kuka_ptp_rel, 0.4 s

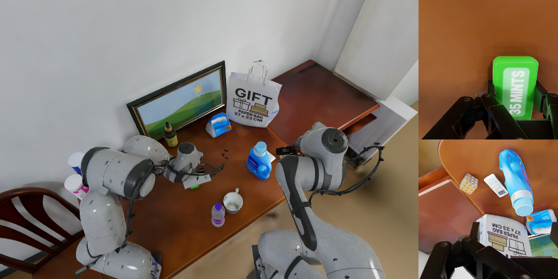R joints -3 -63 -7 -161 -4 125 -9, 345 -358 396, 46 0 -89, -2 100 -2, 89. L joints -19 20 -9 -141 11 161 -55, 417 69 17, 1 0 -100, -28 96 0, 49. Camera -151 -28 1222, 57 0 -82, -4 -100 -3

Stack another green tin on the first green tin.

L: PTP_REL {A1 10.42, A2 -4.34, A3 -1.12, A4 -0.01, A5 -3.00, A6 -4.25, A7 26.10}
L: GRIP(8.9)
